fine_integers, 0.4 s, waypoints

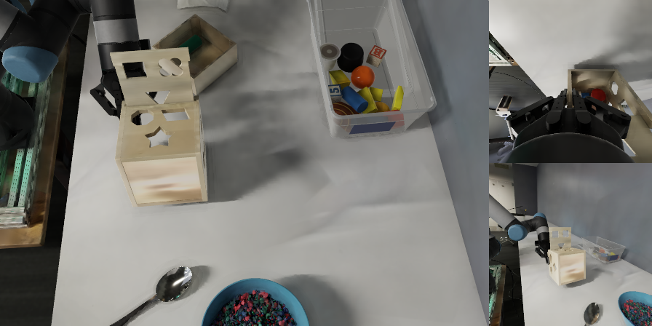R 350 -134 92, 3 -72 -69, 100 3 0, 10. Camera 542 -604 841, 2 45 -89, 100 -6 -1
34986,-13404,9195,17121,17644,-7297,1034

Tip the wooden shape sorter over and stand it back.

34843,-12302,8855,16311,16807,-8188,0
